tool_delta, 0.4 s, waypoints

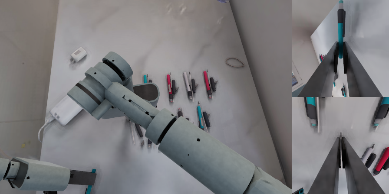R -42 566 148, 0 100 0, 98 0 19, 2. L -143 540 -31, 69 71 -12, -70 70 12, 9. Camera 580, 2 94 35, 100 -2 0

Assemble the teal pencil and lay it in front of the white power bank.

R498497489507500503498 L498497499500499501491
